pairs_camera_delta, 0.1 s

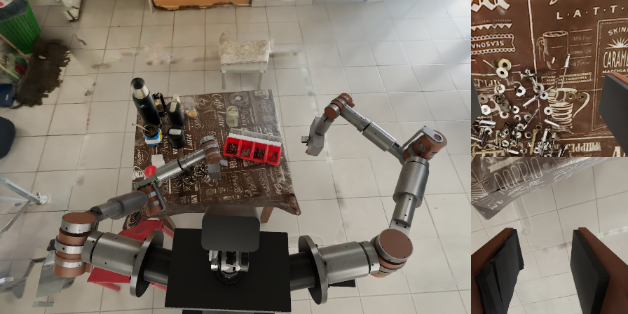R 336 -41 1320, -7 44 89, 20 -87 45, 30. L -87 59 1382, 8 42 90, 5 90 -42, 72. Camera 1332, 2 -46 -89

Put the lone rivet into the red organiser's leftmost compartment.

R: rotation rx=+0.0 ry=+0.1 rz=+0.1 | L: position x=+2 y=+25 z=+8 rotation rx=-1.5 ry=+0.6 rz=+8.1
